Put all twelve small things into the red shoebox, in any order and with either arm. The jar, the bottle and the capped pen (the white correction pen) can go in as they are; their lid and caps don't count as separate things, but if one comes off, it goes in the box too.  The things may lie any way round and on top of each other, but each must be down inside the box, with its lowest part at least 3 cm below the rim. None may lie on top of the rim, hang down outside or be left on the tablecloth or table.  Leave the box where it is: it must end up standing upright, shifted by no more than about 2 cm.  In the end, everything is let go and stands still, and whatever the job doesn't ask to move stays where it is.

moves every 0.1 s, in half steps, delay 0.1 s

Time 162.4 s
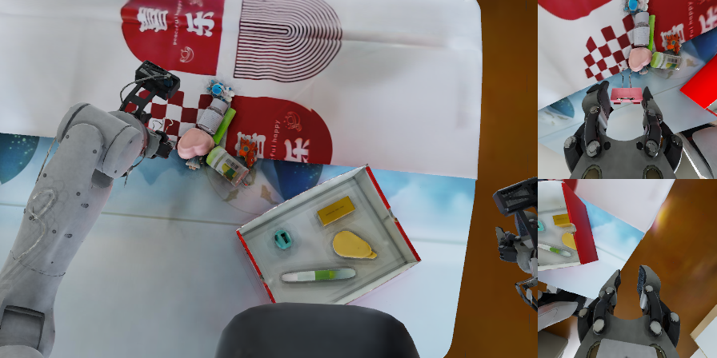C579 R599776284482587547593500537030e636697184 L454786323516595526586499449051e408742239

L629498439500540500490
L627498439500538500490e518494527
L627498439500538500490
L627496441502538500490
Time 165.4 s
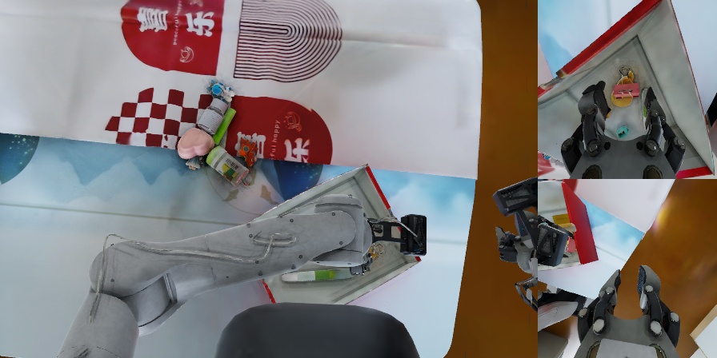C579 R599776284482587547593500537030e636697184 L545808278531595499500499400058e451741256

L481422515490452501486
L474432520490440501500
L464446524488438499500e467484518
L456452527488440497500e456478523
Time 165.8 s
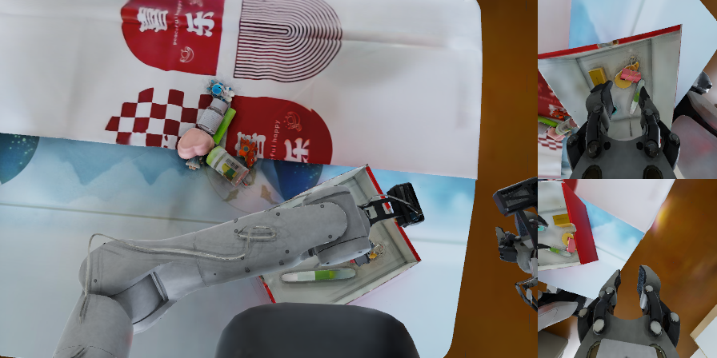C579 R599776284482587547593500537030e636697184 L541794281529596503537492408041e447740257

L441462544490440499500
L437466542488438497500
L424476547488438495500
L418484550490438493500e428488499
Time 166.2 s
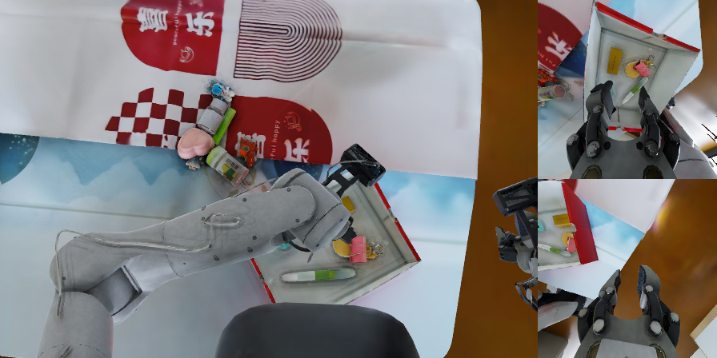C579 R599776284482587547593500537030e636697184 L529787289528596508574484435040e438738259

L412492554491436491500e422486494
L408494560492438493500
L404498559493438491500
L402502559495438490500
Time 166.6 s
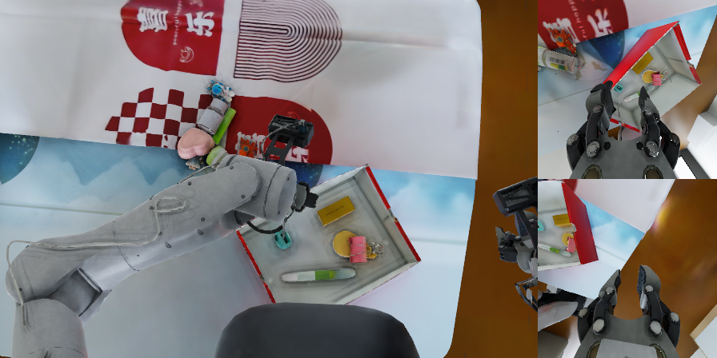C579 R599776284482587547593500537030e636697184 L511785300528595514594476477040e425738255

L406510555495436488500
L412514552495436488500
L427524539493434483500
L435530535495434482500
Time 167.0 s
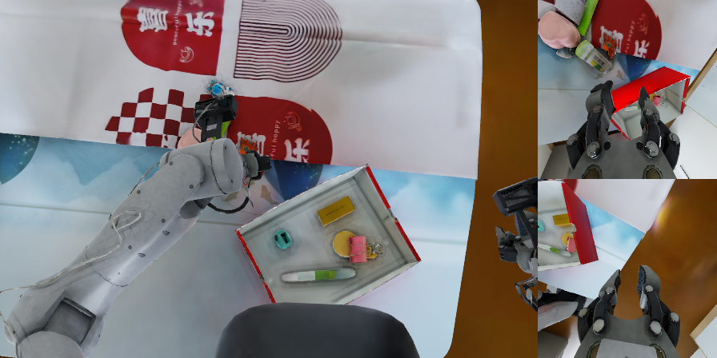C579 R599776284482587547593500537030e636697184 L492787313526593525593469520040e425749241

L446538524497434484500
L457542519497434486500
L469552512497446486500
L477560508499456488500
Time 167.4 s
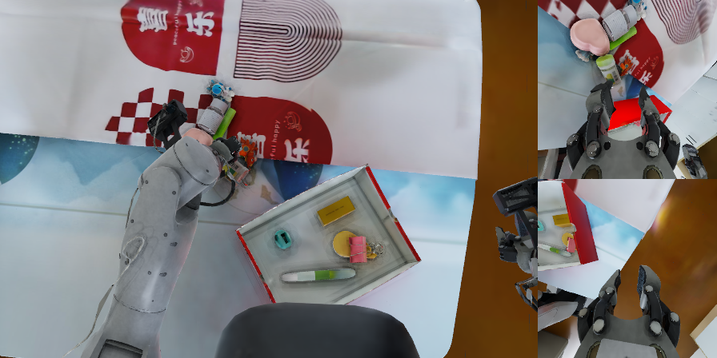C579 R599776284482587547593500537030e636697184 L481793319521590537571460558040e446759224

L486556503498476494500e575498465
L496546496498494496500e554494480
L496524498
L498510498
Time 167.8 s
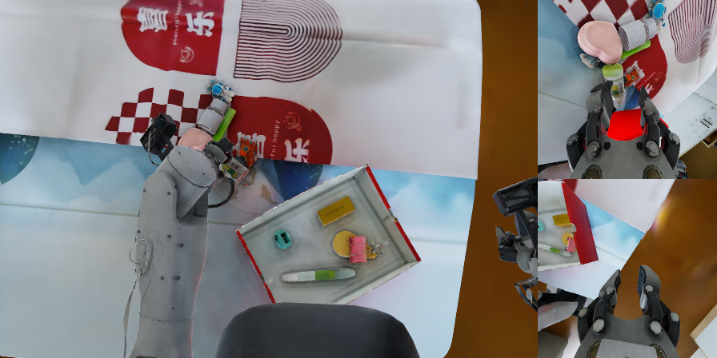C579 R599776284482587547593500537030e636697184 L478803320519590540560457567040e459759218

hold
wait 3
L499498508500506504500
L499496516499514508500
L498494528501532514500
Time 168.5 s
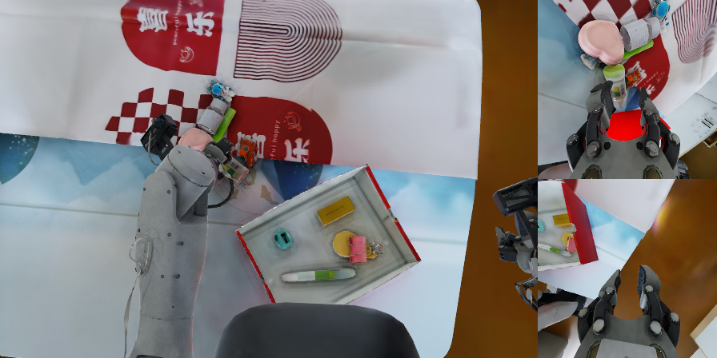C579 R599776284482587547593500537030e636697184 L478804321519590539563458566040e458759220

L497492536501544520500
L492490554502550526500e467482576
L493486570506556527500e472472586
L494484578510556525528
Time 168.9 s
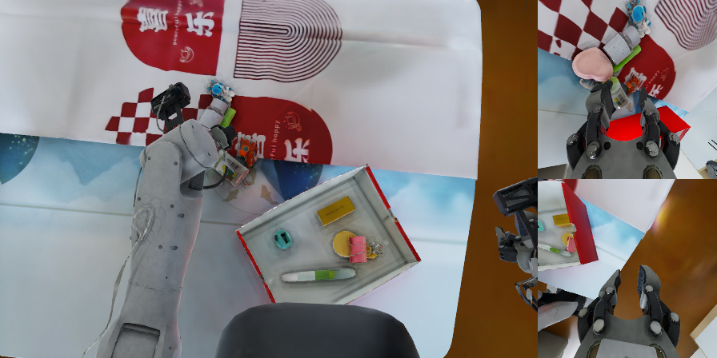C579 R599776284482587547593500537030e636697184 L478803329518592534586469540040e451756232

L492484582512556525528
L493488576516556525517
L491490570518556523500
L494500558521556520500
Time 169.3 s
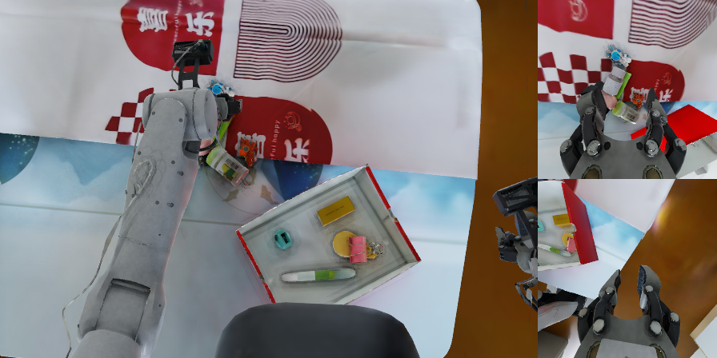C579 R599776284482587547593500537030e636697184 L477800345516592537599483497067e446750246

L492504552523554516500
L493510538519546513500
L494514530517538509500
L497522520510522505500
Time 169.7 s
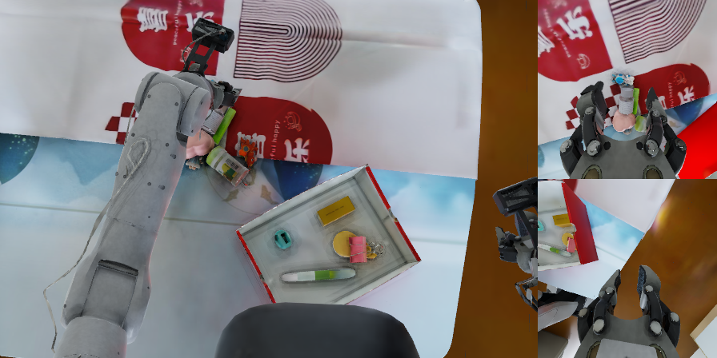C579 R599776284482587547593500537030e636697184 L477801355523587544591497459067e441745252

L493530514502508504500
L495518508
L498504502
hold
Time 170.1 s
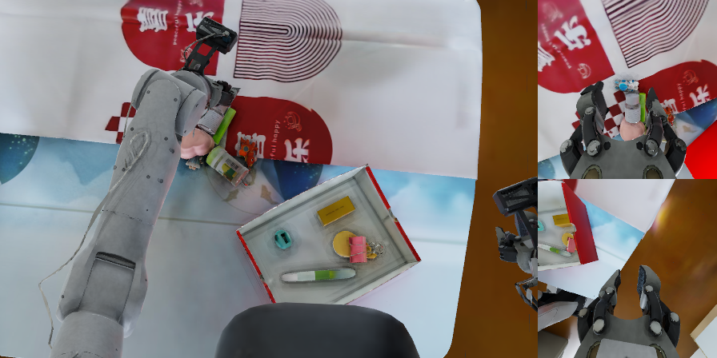C579 R599776284482587547593500537030e636697184 L476805357524587544588499453067e441744254

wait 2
L502518502
L506534504
L504548500
L502550500
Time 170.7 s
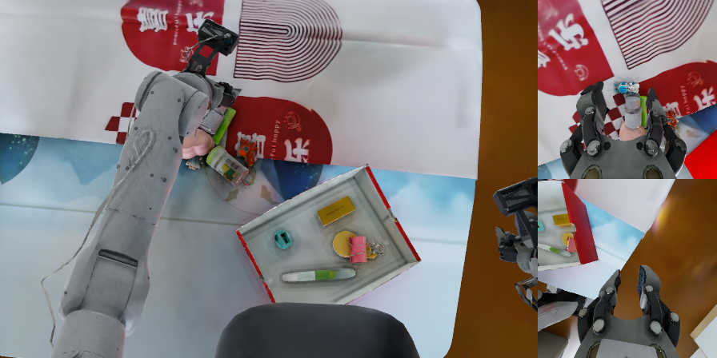C579 R599776284482587547593500537030e636697184 L477810358524586544588500453067e442743254

L500542498
L500530498
L500520500
L500516500
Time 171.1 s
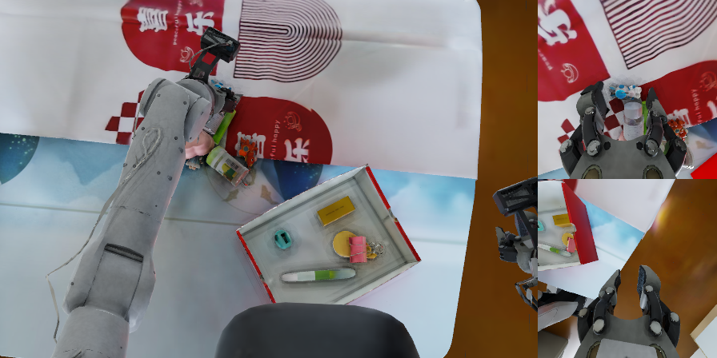C579 R599776284482587547593500537030e636697184 L477817358524586544588500453067e443742256

L500508500500500500460
L500502500500500500460
L500500500500500500460
L498504498500500500460
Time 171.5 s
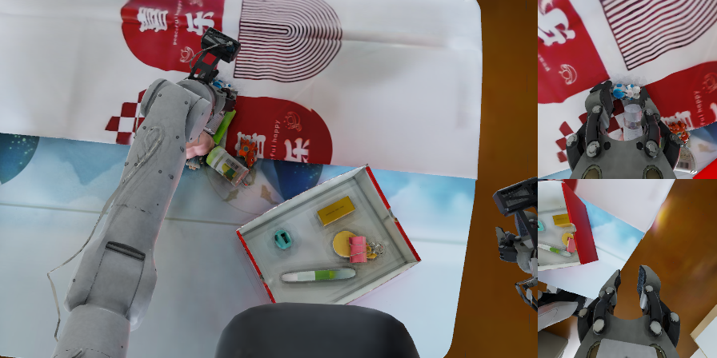C579 R599776284482587547593500537030e636697184 L477818358524586545588500453042e444741256

L498502498500500500460
L498502498500500500460
L500486498
L500470498
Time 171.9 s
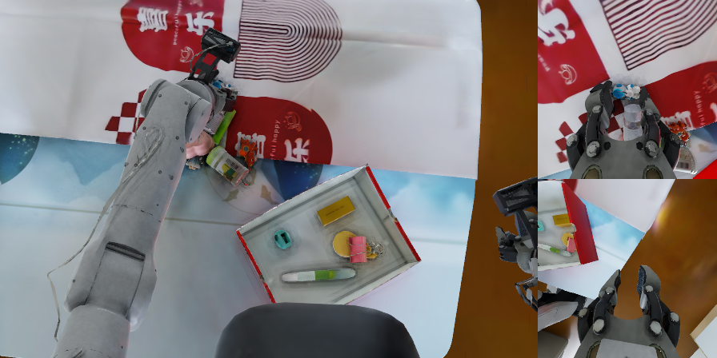C579 R599776284482587547593500537030e636697184 L477818358524586544588500452042e444742256

L500444504
L500426506
L502436506
L502454504
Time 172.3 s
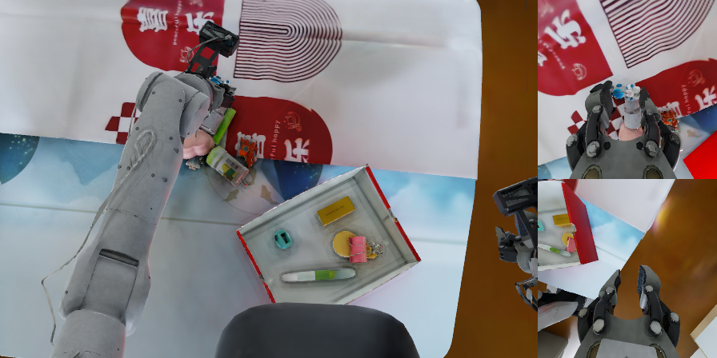C579 R599776284482587547593500537030e636697184 L477808357524587544588500452042e442743254

L500478502
L500488504
L500494502
L500494504
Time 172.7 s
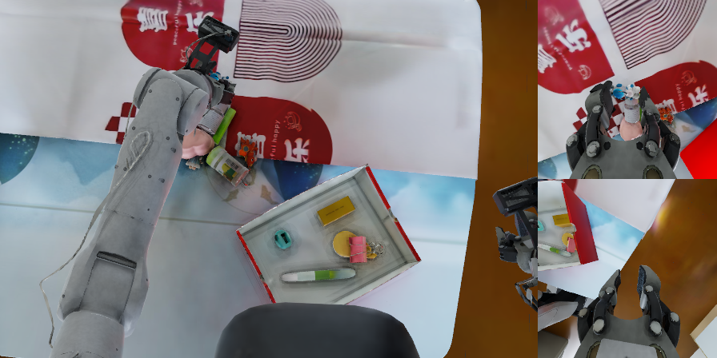C579 R599776284482587547593500537030e636697184 L477804357524586544588500452042e441744254

L500496502
L500496502
L500496502
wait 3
L505488492
L511476485498502502490
L529466458496508502490
L543460433496514502490
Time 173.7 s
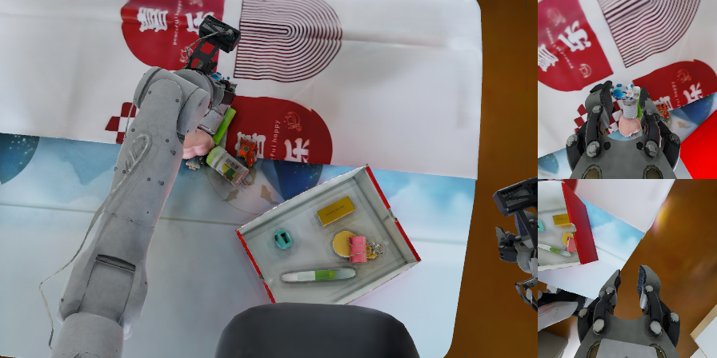C579 R599776284482587547593500537030e636697184 L478800355524587543588500452042e440745252

L557462410496516504490
L561464398496516504490
L568466393496518504490
L568470393494518504490
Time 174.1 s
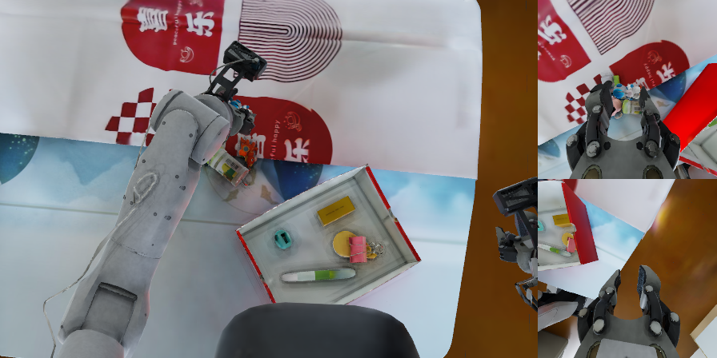C579 R599776284482587547593500537030e636697184 L488792337526589537582500443042e440750244

L570470393494518504490
L568470393494520504490e432480519
L568470391494522506490e395448561
L551472397499524514490
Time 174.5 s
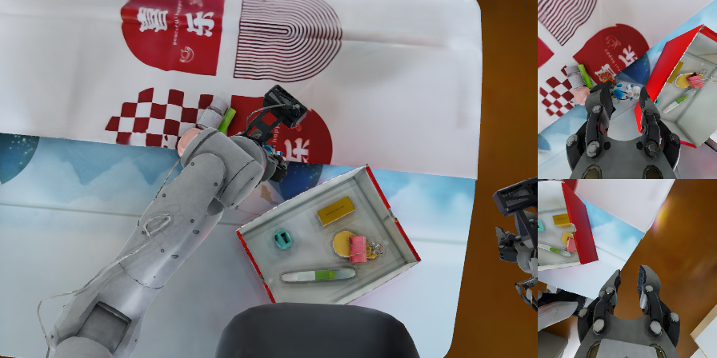C579 R599776284482587547593500537030e636697184 L503786314529592528575496434042e435751242

L559486398497526512490
L562502396495530512490e492454554
L550538411495530512490
L541562429495530512490
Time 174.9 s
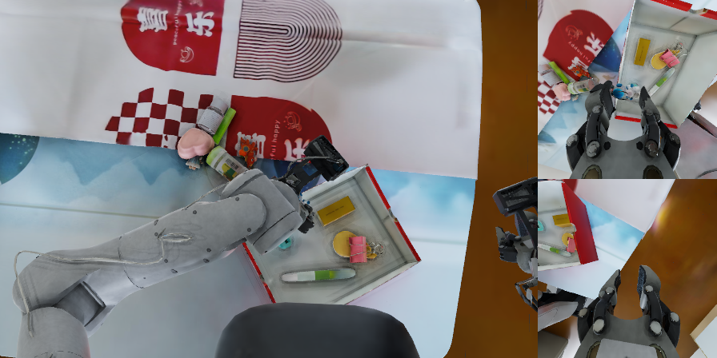C579 R599776284482587547593500537030e636697184 L515785293526595519562499422042e427742253

L528592448493524512490
L519606465495520510490e518500505
L505596480496512506490e507494509
L498576496500506504490
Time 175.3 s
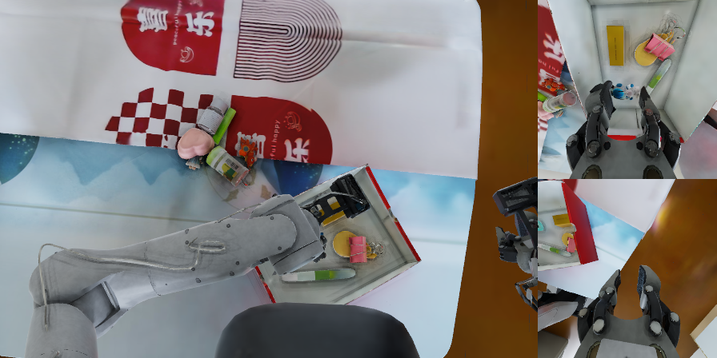C579 R599776284482587547593500537030e636697184 L521802283523597512549499413042e431742253

L498556502
L500546496
L500534496
L500526498e504496506
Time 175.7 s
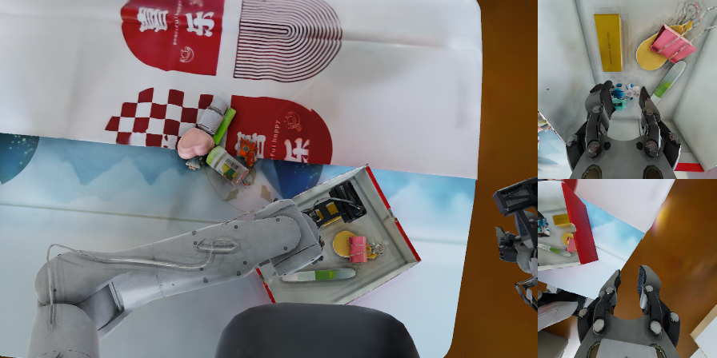C579 R599776284482587547593500537030e636697184 L520813283522597512548500412042e432743253

L500516498500502500514e501490510
L498504502500502502513
L498500504500500502511
hold
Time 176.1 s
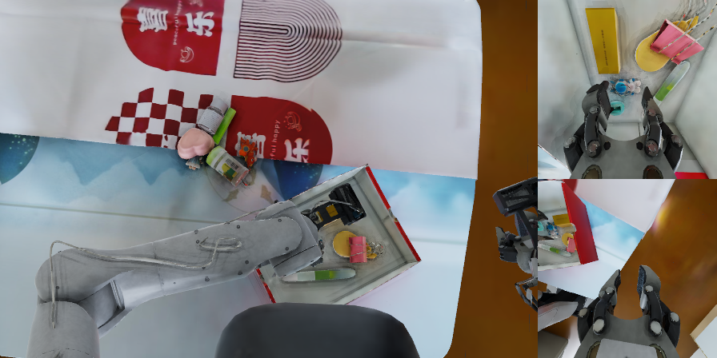C579 R599776284482587547593500537030e636697184 L520815283522597511547499412053e432742254

hold
hold
L500484500
L500468500
R482502505500500500517 L496432502502496496500
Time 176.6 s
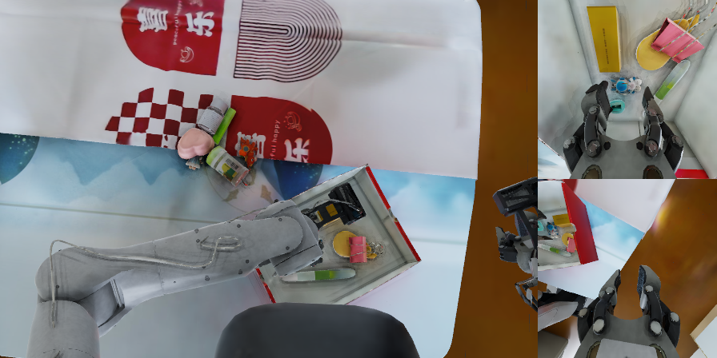C579 R599776284482587547593500537030e636697185 L520814283521597511547500412054e432742254

R465504510500500500517 L490408505504492494500
R427506517498492502510 L465394512507486490500
R400510525498486502500 L443392512507480488500e421452512
R377512531498482500500 L413412516507478490500e398444499
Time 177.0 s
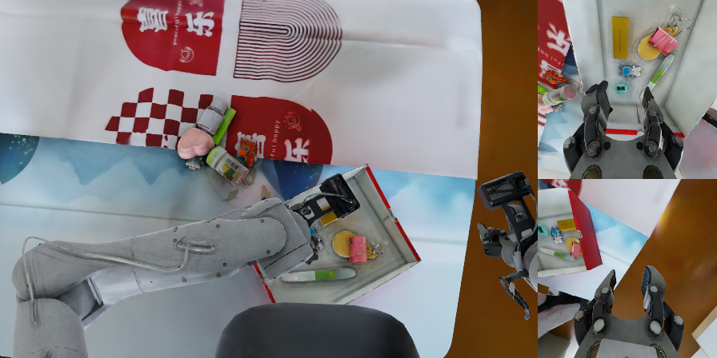C579 R591777287482587546593500537046e637698192 L515796283524596515555499416054e423737255

R365514532496480500500 L396428523511480493500
R359514532496478500500 L382452520509480493500
R361514534498478498500 L378468519507482492500
R363514534498478498500e455532627 L372482517506482494500
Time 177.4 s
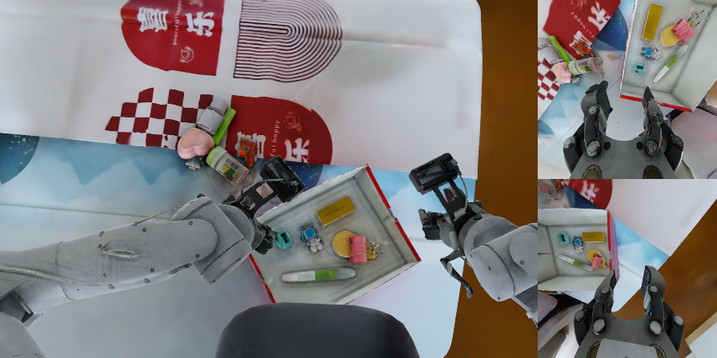C579 R566780294478588542588500547046e634699216 L494783287527593524566500425054e402727250

R361512534498478500500e441540620 L370486519506482494500
R361514532496480502500 L369490515506482494500
R361514532496480500500 L368490517506480494500
R363512534498482498500 L369492515506482496500
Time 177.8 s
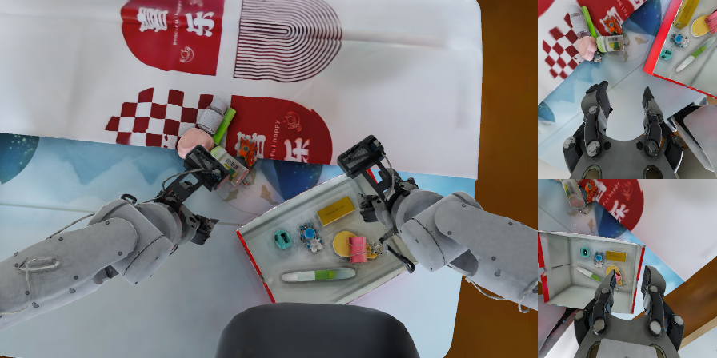C579 R541782302473589537581500558046e623705239 L468780291529590532575499434054e383713233

R363512532498482498500 L366490517506482498500
R363514532496482500500e394538577 L369490515506482498500
R363514532496482500500e389540564 L368490519508482499500
R363520530498484500500 L385494514506484500500
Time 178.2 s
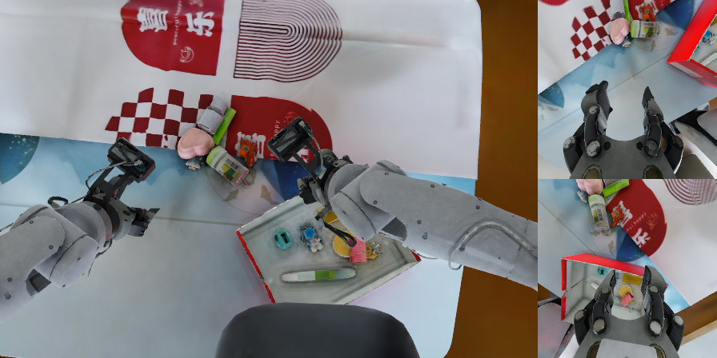C579 R515785309471590532574500567046e603710257 L443777295528587540583499444054e374694218

R363524530498482498500 L401498509502488500500
R372540529498480498500 L433498505500494500500
R380552527498480498500e370538517 L449498506
R411566516498486498500e394544500 L478500502
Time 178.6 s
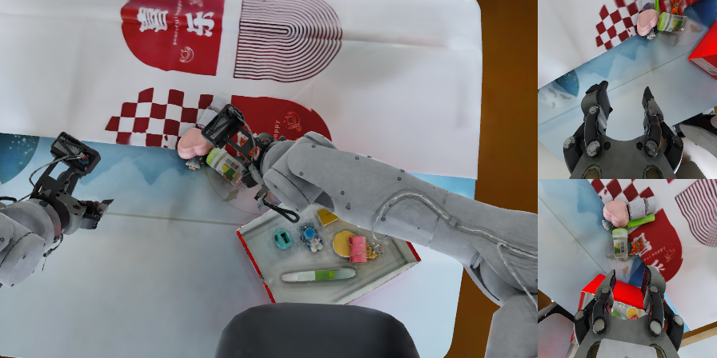C579 R490791317468591527565500576046e580715265 L426776297525586543586500450054e373682212

R433570507496492500500 L490502501
R464558501
R484544499
R494524498
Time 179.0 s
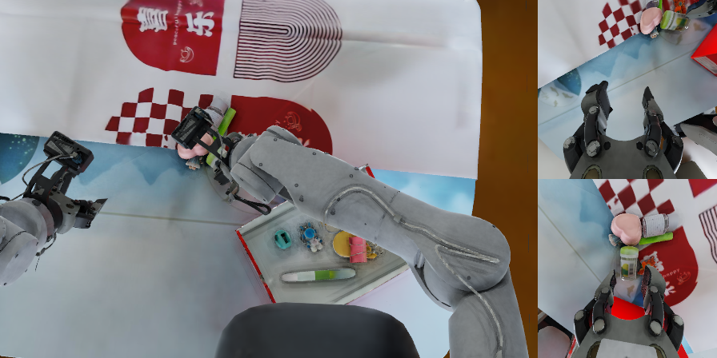C579 R480803319467591524561501580046e565722264 L424776297525587544587500450054e373681212

R496510498
R496500498
hold
hold
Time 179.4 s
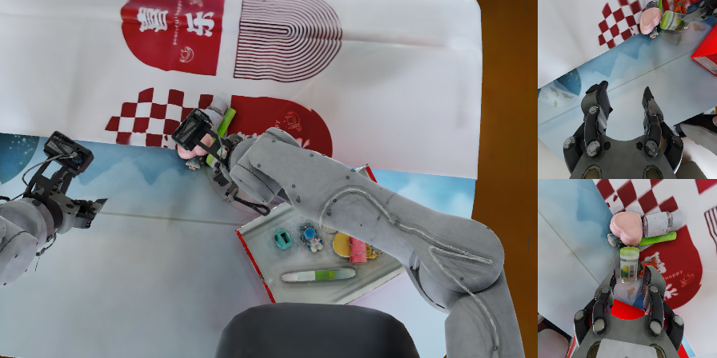C579 R479805318467591524561501580046e563723264 L424776297525586544587500450054e373681212

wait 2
R490516503
R483532507
R486548503500500498500
R492554499
R498546496
